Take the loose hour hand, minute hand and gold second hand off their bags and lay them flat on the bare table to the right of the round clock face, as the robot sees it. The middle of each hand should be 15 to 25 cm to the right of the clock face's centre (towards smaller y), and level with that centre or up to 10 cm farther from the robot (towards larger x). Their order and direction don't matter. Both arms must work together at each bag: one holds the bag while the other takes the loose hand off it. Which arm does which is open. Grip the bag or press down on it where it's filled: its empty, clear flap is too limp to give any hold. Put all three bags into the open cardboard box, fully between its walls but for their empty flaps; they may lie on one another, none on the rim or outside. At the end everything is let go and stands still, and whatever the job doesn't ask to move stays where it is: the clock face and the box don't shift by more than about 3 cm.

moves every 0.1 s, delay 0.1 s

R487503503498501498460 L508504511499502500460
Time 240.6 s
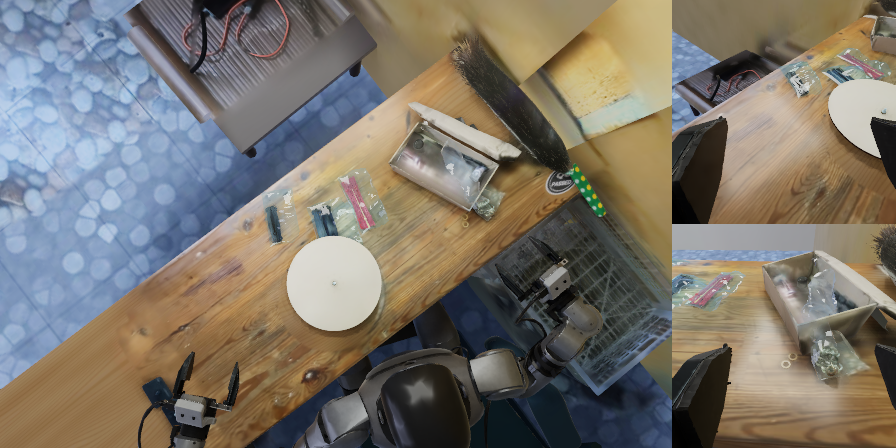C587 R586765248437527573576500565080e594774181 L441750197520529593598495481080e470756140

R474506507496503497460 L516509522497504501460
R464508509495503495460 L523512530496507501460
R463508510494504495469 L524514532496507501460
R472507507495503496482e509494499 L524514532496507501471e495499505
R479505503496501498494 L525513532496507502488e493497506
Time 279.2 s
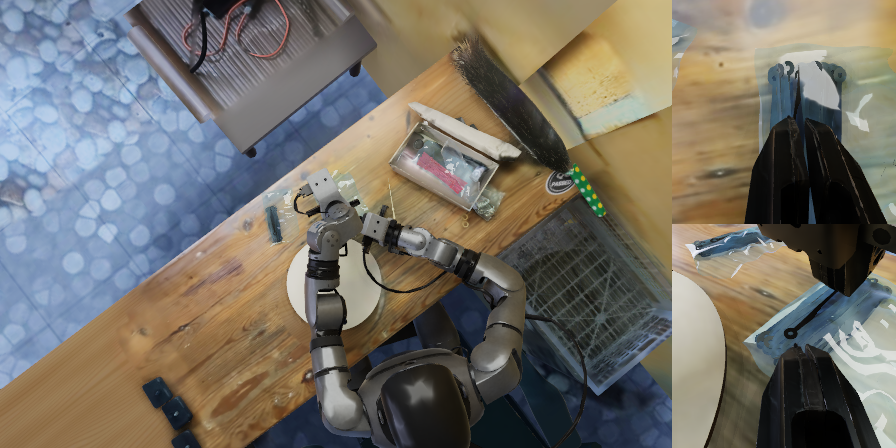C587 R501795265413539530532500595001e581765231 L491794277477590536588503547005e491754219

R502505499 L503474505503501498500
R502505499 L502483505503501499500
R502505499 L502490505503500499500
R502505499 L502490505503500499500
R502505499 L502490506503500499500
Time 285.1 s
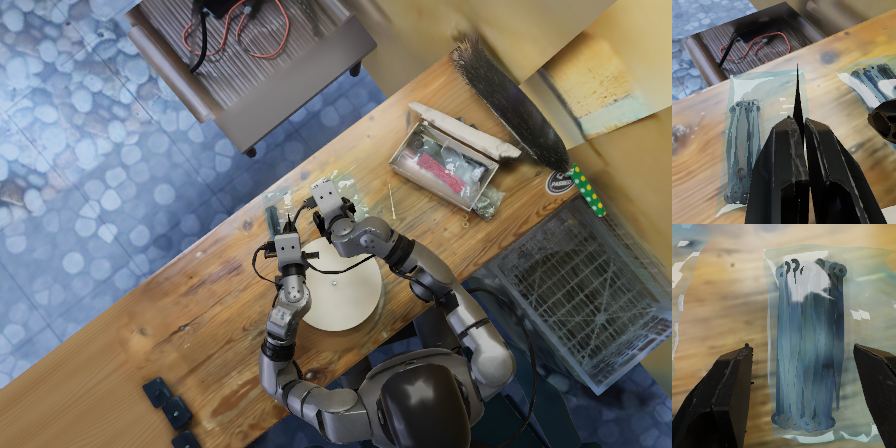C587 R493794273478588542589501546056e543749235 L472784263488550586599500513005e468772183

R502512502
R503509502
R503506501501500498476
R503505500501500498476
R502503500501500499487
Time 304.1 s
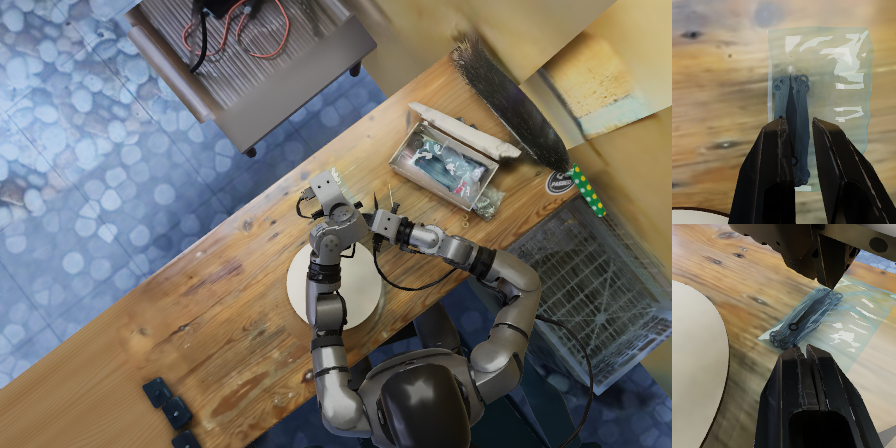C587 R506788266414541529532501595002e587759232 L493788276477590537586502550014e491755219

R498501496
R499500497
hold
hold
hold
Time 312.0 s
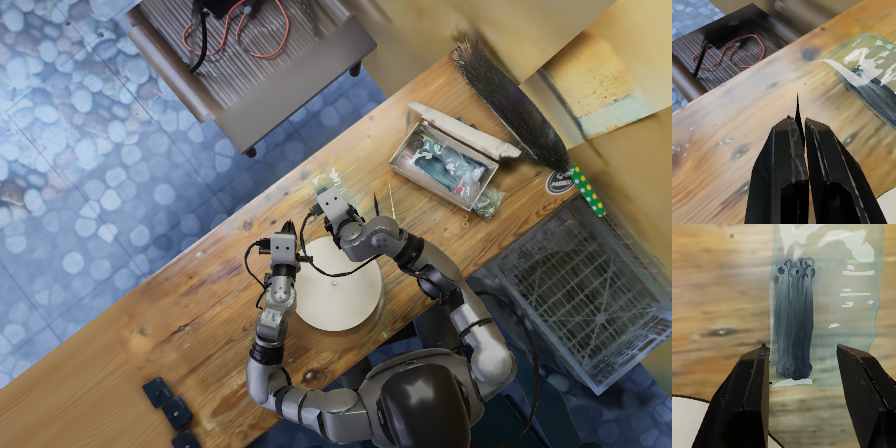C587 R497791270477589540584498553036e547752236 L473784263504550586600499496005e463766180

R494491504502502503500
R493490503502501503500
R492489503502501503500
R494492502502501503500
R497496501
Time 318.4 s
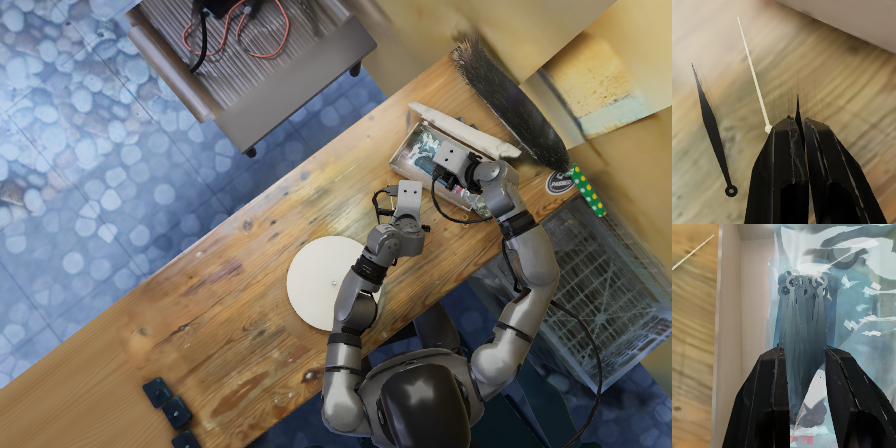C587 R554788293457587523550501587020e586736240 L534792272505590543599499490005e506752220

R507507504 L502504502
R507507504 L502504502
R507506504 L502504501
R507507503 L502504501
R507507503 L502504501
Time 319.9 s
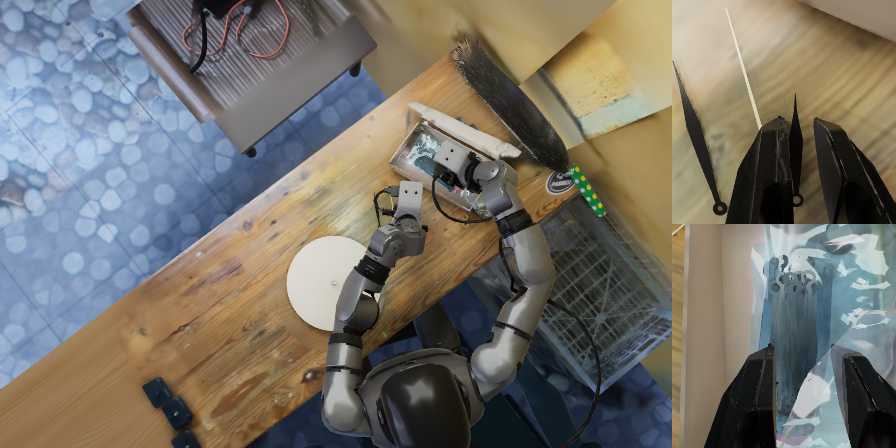C587 R556792294458587524551500586030e585738240 L535796273504590543599500489015e507752220

hold
hold
hold
R500492500
R500484500
R499474500 L499489500
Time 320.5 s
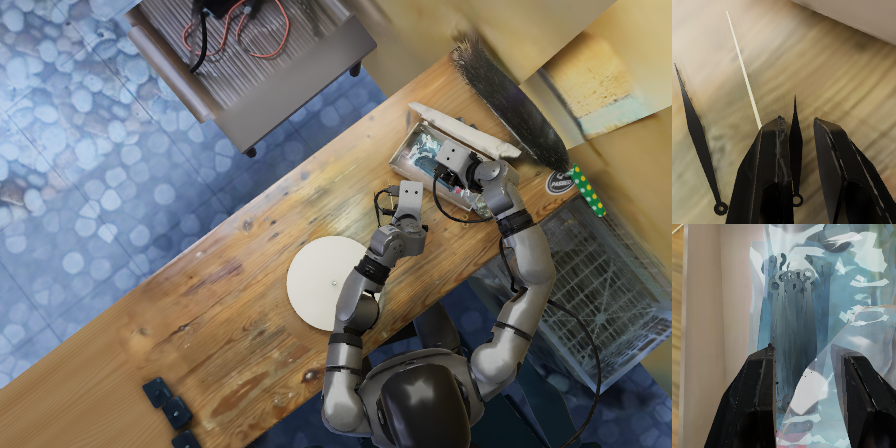C587 R556791294458587525552501586030e586738240 L535796273504590543599501489015e506752220

R498469499 L499477500
R499467498500499500540 L491473500501500499500
R500468498499500499540 L481476499502500498500
R500469498499500499526 L471483499503500498540
R501469498499500499507 L468488498504500498540
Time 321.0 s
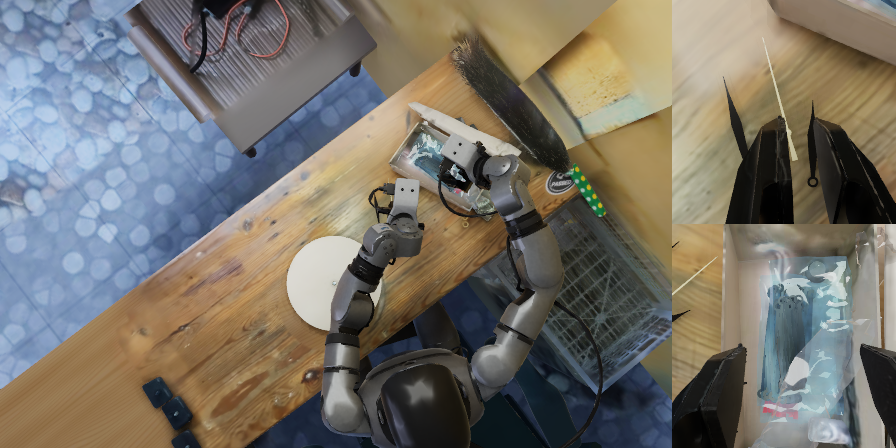C587 R555776294457587525551500586066e586731240 L530787274502588547600502490022e503751220

R502481498 L467491498505500498540
R502493499 L467491497506500498523
L466491496506500498510
L467491495506501498500
L467491494505501498500
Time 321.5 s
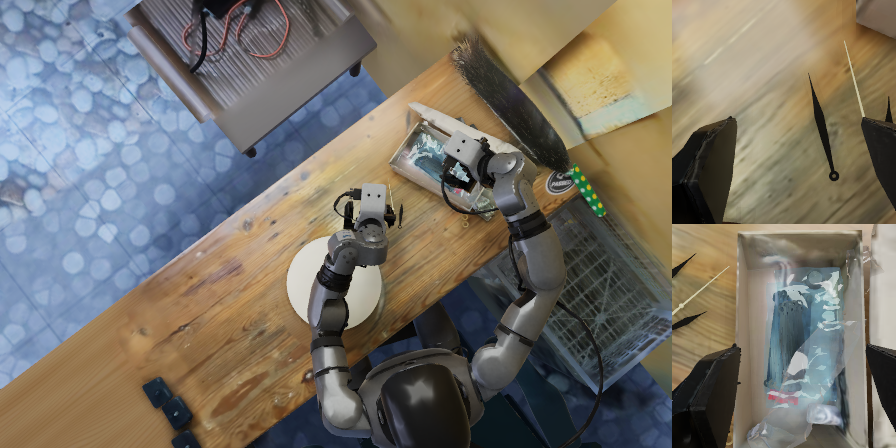C587 R556770294458587524551501586070e586727240 L513784273502584554600503493069e491757217

L466491493505500498500
L466491491506500497500
L466491490506500497500
L467490489506500498500e466499480
L467491488506500498500e465496478
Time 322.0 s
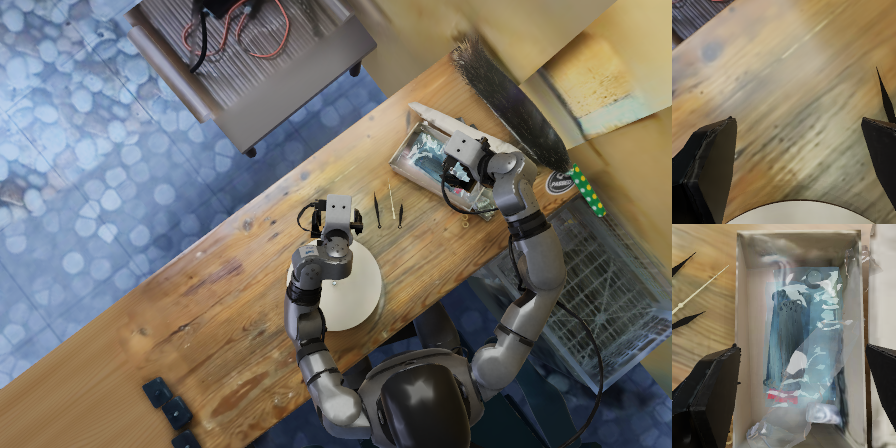C587 R556770294458587525551500586070e586727240 L497780270501579561600503494069e479760211

L469492486506499498500
L474493485506501496500
L481493490504500497500
L479493491504499499500e481494481
L478495490504498499500e480493478
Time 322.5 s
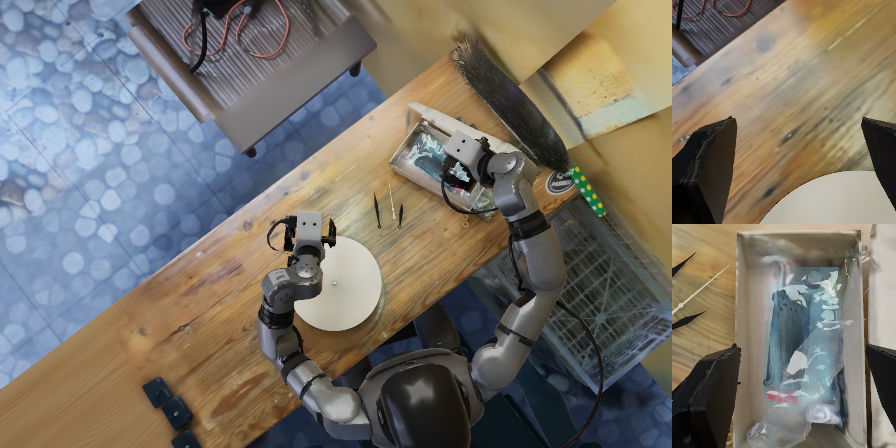C587 R556770294458587525551500586070e586727240 L485777264503574567600501494069e468759202

L476496489504497499500
L489498494502499498500
L487495495503498499500
L485496494502498499500
L483496493502498500500e489493484
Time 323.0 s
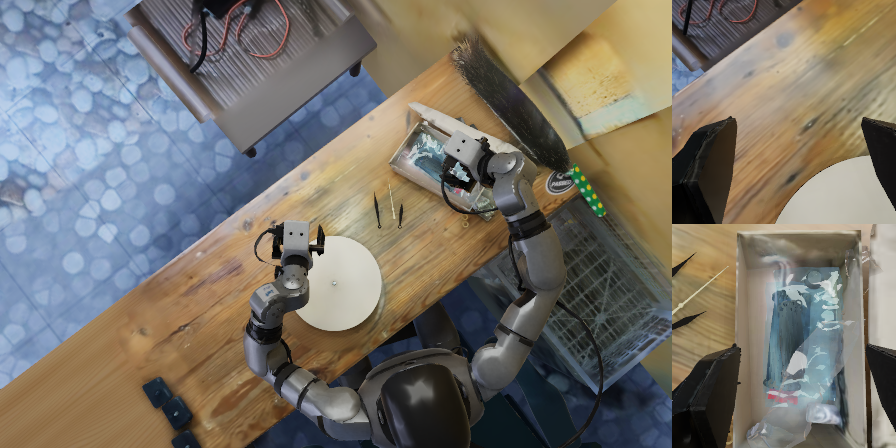C587 R556770294458587525551500586070e586727240 L479776261503571570600500495069e463758196

L485497495502498500500e489492485
L488499496502497499500
L492500496
L490498496
L489497497502497500500
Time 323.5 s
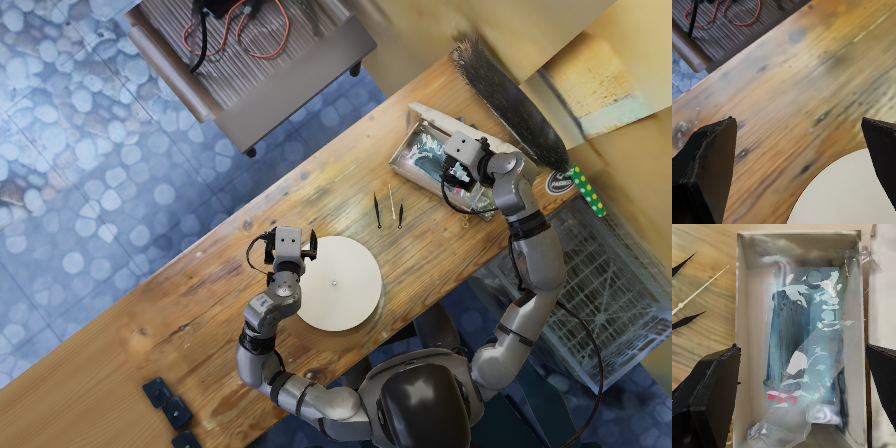C587 R556770294458587525551500586070e586727240 L476775259503570572600500495069e460756191

L489498497502497500500
L489498497501497500500
L490497498e496495493
L491498499e496495495
L494499499
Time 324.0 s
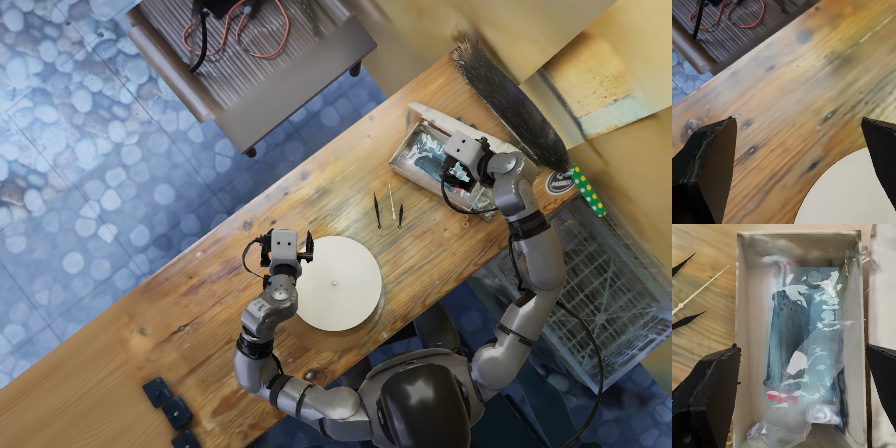C587 R556770294458587525551500586070e586727240 L473775258502569572600501496069e459755189

L496499500
L495499500
L495499499
L495498500
L496499500
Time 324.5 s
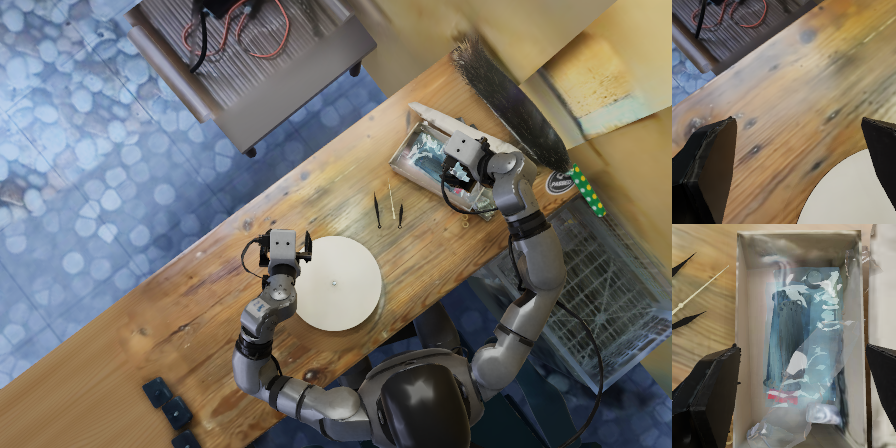C587 R556770294458587525551500586070e586727240 L473774258502569573600501497069e458755189

L498500499
hold
hold
hold
hold
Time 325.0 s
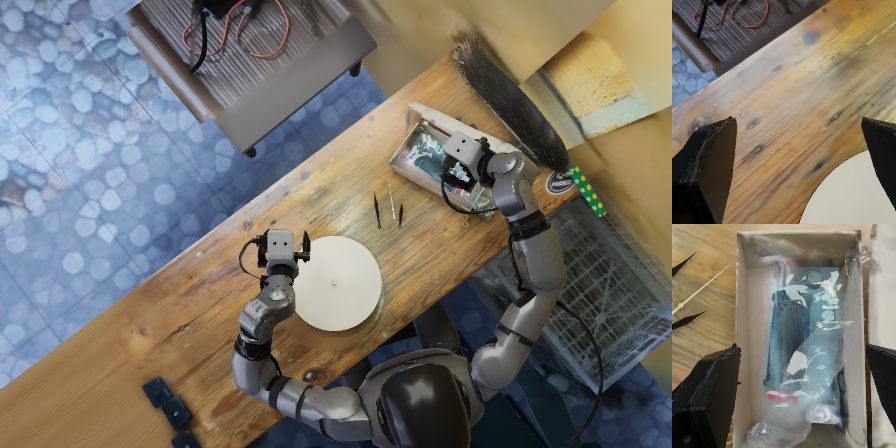C587 R556770294458587525551500586070e586727240 L472774258501569573600500498069e458754188

hold
hold
hold
hold
hold
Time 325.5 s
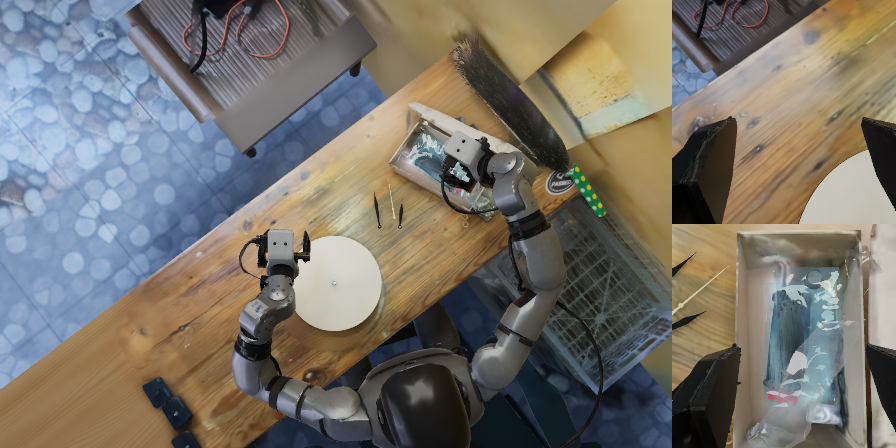C587 R556770294458587525551500586070e586727240 L472774258501569573600500498069e458754188

hold
hold
hold
hold
hold
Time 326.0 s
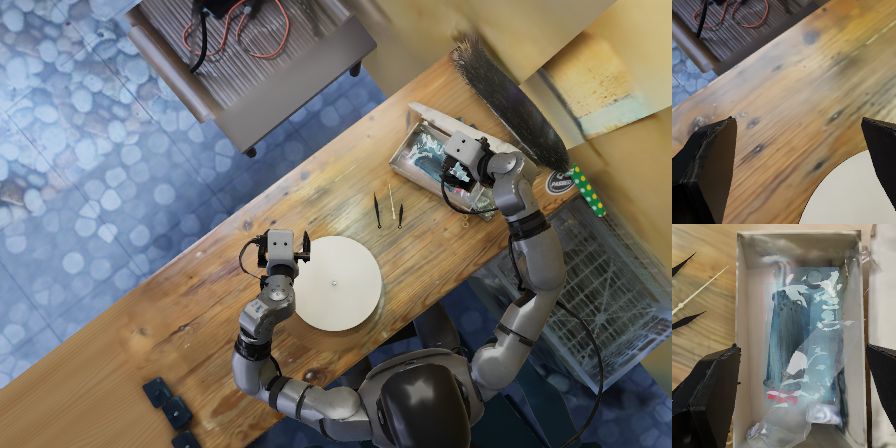C587 R556770294458587525551500586070e586727240 L472774258501569573600500498069e458754188

done
